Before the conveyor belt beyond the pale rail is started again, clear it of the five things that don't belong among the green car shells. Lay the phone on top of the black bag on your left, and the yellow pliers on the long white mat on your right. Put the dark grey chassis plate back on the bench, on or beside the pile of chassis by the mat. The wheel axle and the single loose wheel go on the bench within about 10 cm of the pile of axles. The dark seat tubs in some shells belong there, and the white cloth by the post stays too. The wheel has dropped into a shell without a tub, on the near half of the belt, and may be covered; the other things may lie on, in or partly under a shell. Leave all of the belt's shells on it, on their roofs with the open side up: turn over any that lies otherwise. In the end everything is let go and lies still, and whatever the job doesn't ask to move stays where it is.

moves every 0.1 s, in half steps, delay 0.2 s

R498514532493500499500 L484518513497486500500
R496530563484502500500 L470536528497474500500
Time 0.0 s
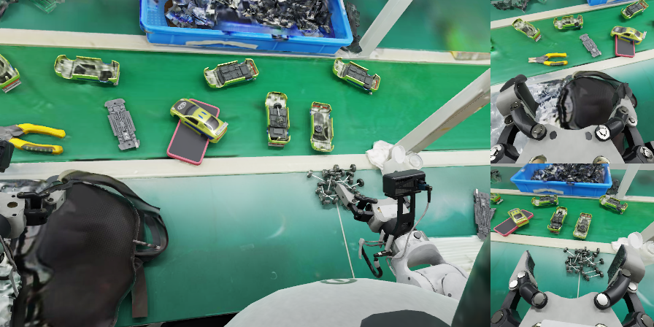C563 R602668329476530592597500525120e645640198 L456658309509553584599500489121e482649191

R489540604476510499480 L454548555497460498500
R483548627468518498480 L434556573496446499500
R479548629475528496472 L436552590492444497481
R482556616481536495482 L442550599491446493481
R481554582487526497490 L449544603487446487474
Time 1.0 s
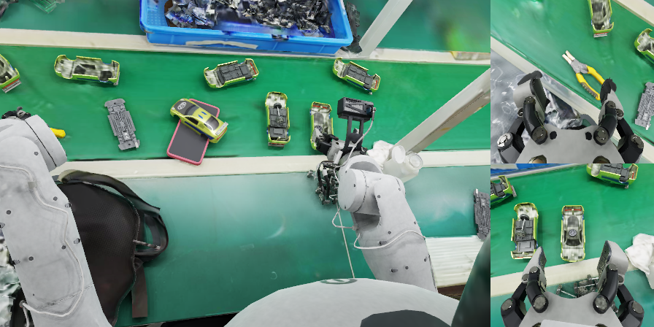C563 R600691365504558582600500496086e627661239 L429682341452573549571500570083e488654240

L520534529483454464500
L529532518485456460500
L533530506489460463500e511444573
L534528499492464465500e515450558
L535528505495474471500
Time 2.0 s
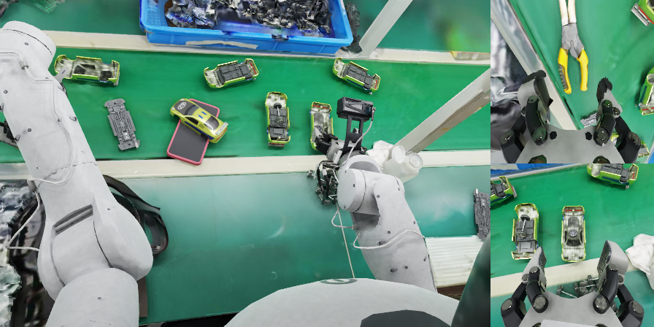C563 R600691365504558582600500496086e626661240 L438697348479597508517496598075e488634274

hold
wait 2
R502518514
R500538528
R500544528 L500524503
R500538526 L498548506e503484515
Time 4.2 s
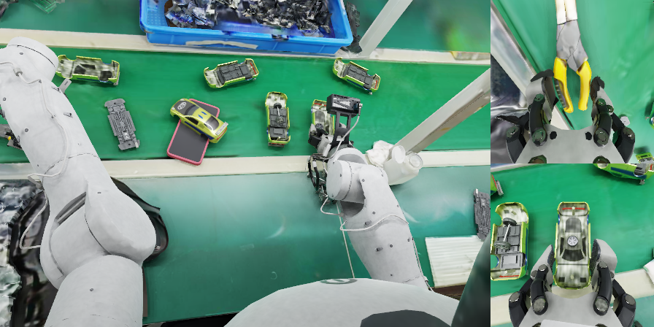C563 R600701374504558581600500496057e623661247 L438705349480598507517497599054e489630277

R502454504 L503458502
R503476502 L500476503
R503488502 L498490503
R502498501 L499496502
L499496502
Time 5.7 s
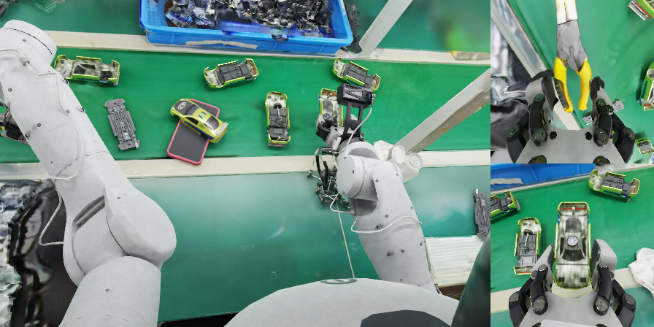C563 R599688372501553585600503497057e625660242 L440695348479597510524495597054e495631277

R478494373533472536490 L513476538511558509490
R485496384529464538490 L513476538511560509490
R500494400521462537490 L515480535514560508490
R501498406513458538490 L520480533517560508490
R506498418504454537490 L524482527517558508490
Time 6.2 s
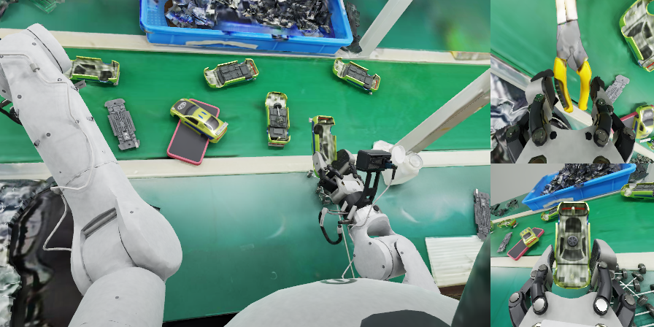C563 R590681345465518592590532528057e635653213 L446690357484595529571491570054e497634274

R508502425497452536490 L530482524518558506490
R513500436488452531490 L538484520519558505490
R513504442479450527490 L542486515519558502490
R513504452468452518490 L552488508517558501490
R511508457460454509490e604430585 L557490502516558500490e476518481
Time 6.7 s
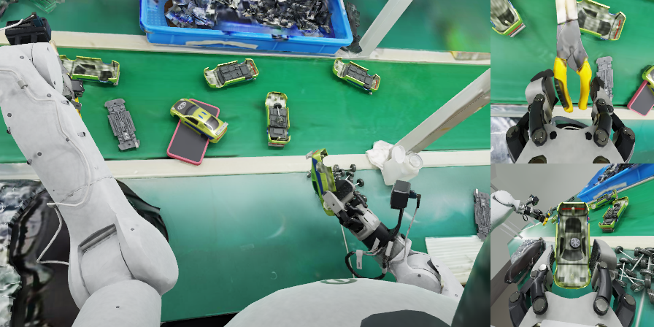C563 R589679324426499567553560560057e653643213 L455686364502587548597487518054e496638270

R509510466451466494490e601410582 L569494493512560497490e472518478
R510518475445476479490 L571498485511560499490
R501512480447490473490 L577502480508554499490
R500514490448504466490 L577502477507550498490
R495508491452514464490 L593504466503552500490e421526455
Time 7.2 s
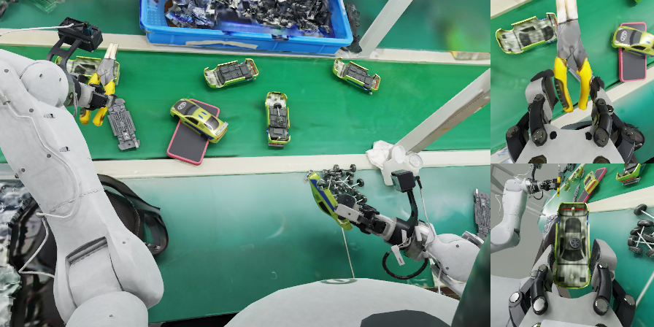C563 R592682317411523540539583540057e676625231 L473683363532580550592487462054e491642266

R492506494457520464490 L600512451499556504490e396524448
R486504492465522470490 L607530426494558513490
R485500493470522474490 L612530423493554515490
R481498495475522490490 L612524423494548518490e453498478
R478496498478522505490 L606528421494542521490e459494488
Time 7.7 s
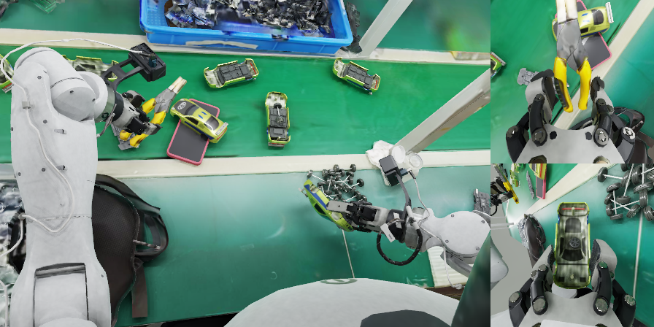C563 R593688316433565536568573495057e682611239 L499685351551580530563488424054e478645258

R482504501469532516490 L603534416493538525490
R482502506463540524490 L601536411492534527490
R484504510463544527490e462574457 L598542412493530528490e490490510
R486504514465544528490e456576455 L588548414495526532490
R486502517465544531490 L566554430498520529490
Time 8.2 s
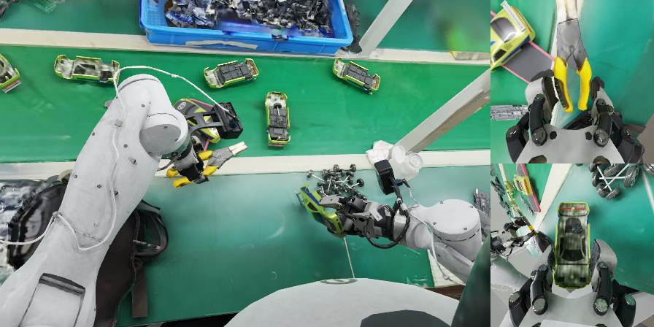C563 R589689315438571534555570455057e678621236 L526693330540591508536492407054e472645255

R491502521465544531490 L553556445498514522490e516496518
R495500522467542532490 L528552471497506510490e499488520
R498498522468540534490 L503542492499504504490
R504498521469538536490e475522483 L492522504500500503520
R507496521472534539490e489508488 L497506500499500502520
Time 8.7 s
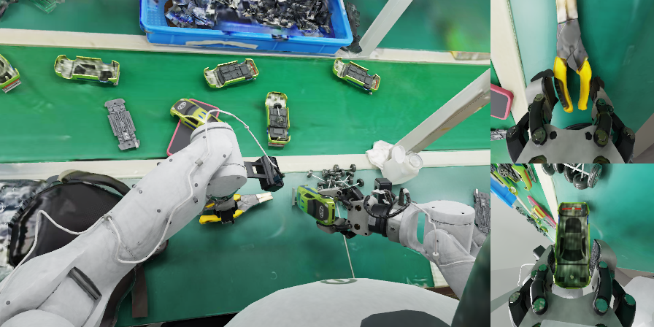C563 R587691319433565536513558420057e667637226 L539706316523597502524496403054e473643259

R516502515477528535490 L500500503500500500517e479476524
R518504512479526537490 Le472470529
R518492509481522536490e502496488 L472486516503486500500
R519480508486518537490e512486494 L463470521503472492500
R519478502492510529490 L434462545507456485500
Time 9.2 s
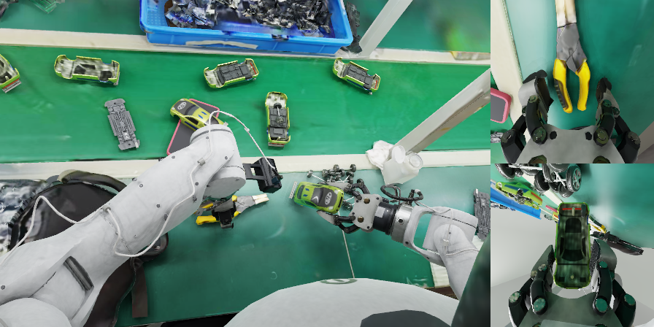C563 R589690323424549542473536410057e661641222 L539707317523597502526496403073e469640261

R518482499496508525490 L412464560509446479500e426480467
R510488500499504514490 L392470575508440486500e433474475
R504498498e518484506 L387472584508440493500
Re523480510 L395472590504440495500
R500502497 L392478591498438499500
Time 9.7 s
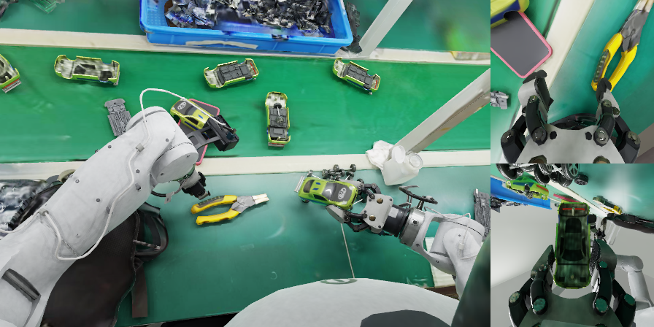C563 R592685324418535546461524411057e663639221 L520699330530593520564496423073e457636256

L403482587495438503500
L415484581491438505500
L433492565488438506500
Re513488506 L444496555489436504500
Re515486507 L459504536492436504500
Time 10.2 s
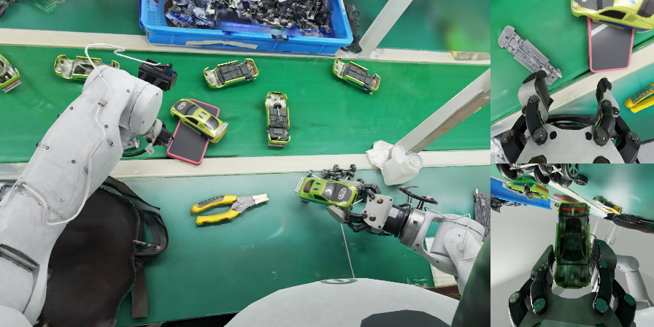C563 R592685323418535545461524411057e665637222 L496695351513595529595496469073e458633262

R501502496 L463508524493436505500e522484530
R498502496 L472512513495442503500e515488522
L470510512499450504500
L473508509502462504500
L473504512502474504500
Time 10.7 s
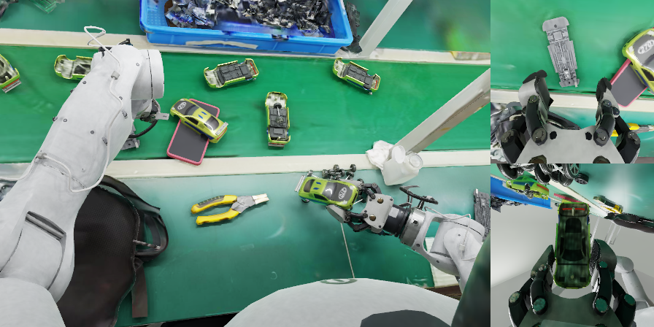C563 R592685323418535546461524411057e667635223 L487696359494597525597500525073e465630269

L484502508502486501500
L495498503
hold
hold
hold
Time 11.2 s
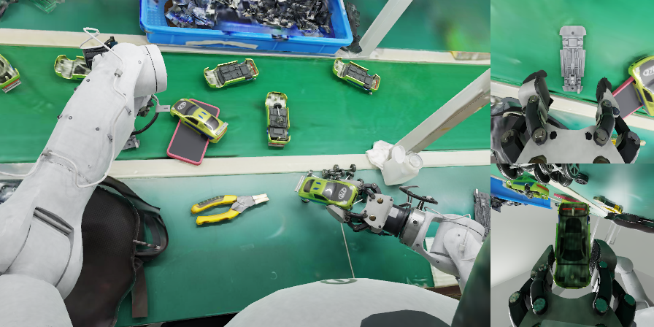C563 R592685323418535546461524411057e667635223 L483697361488596525592501540073e467630271

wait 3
R493486499509498489490
R486474499519496476490
R475470503530488462490
R469476506536484452490
R470480512540480450490
R474484517541478451490
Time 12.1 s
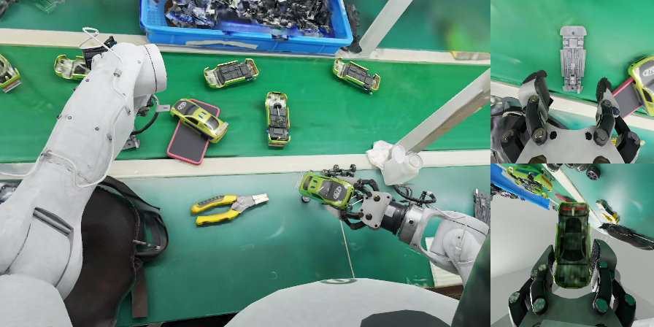C563 R589682324425545548472545415057e669633224 L483697361488596525592501540073e467630271

R482492526541478451490
R485496529540478453490
R494500536542478454490
R498500542542476454490
R507506549541478451490e498504544
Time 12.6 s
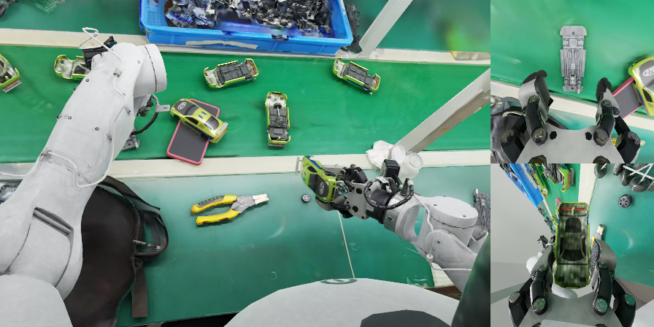C563 R585680330439557554515576437057e672631234 L483697361488596525592501540073e467630271

R513510554541480451490e495506542
R517514559539484451490
R522516563538484449490
R527518570538486446490
R530520572535490443490
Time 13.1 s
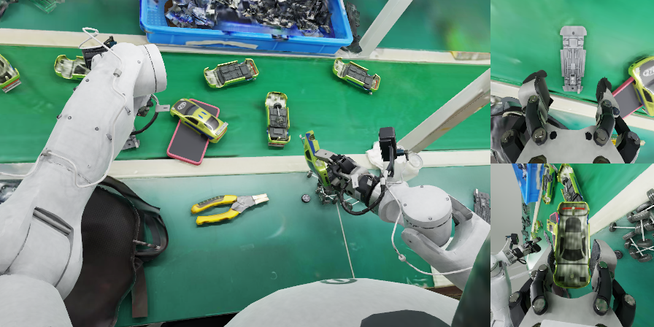C563 R587683343454559566559576473057e672631245 L483697361488596525592501540073e467630271

R530524575530492442490
R529526579526494441490
R531534583518498438490
R528540584514502437490
R518548573507502447490e439528564
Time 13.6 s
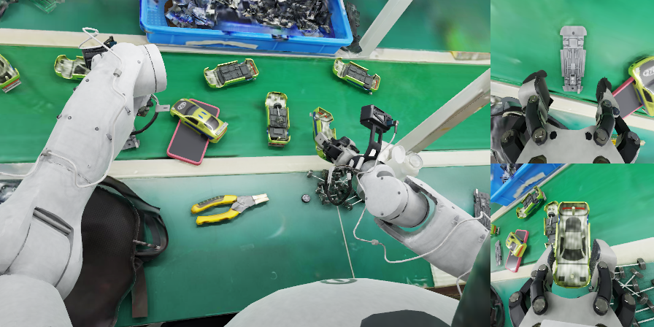C563 R596690361480557579593537496057e666635258 L483697361488596525592501540073e467630271

R513558561499502456490e437526554
R508552535499502476490
R503542515502502491490
R505522507501502496520
R503508500500500497520
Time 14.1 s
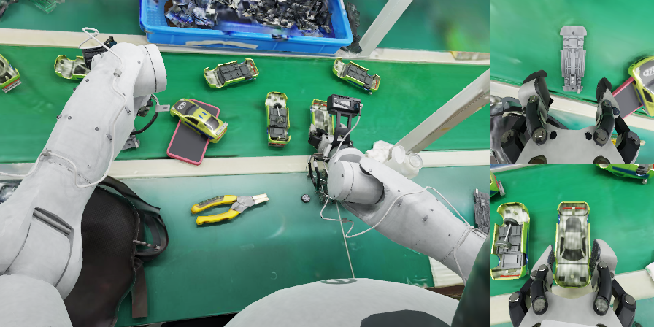C563 R599703375502558582600501496057e653640271 L483697361488596525592501540073e467630271

R504500501500500500517
R505500504
R506500502
R506498502
R506498502
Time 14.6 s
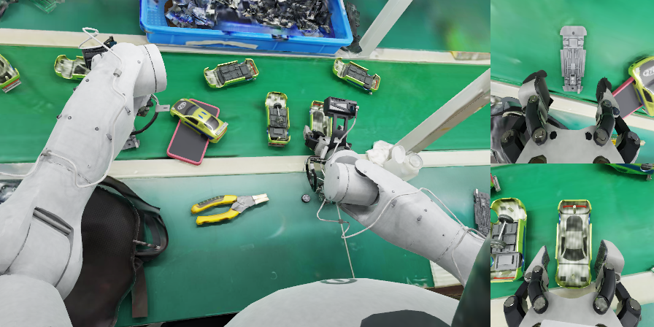C563 R599705375502558581600501497076e652641271 L483697361488596525592501540073e467630271

R506474489
R506450477
R500440474496498499500
R497444478490496500500e527480496
R476462504476490501500e502478527
R461488523461486505500
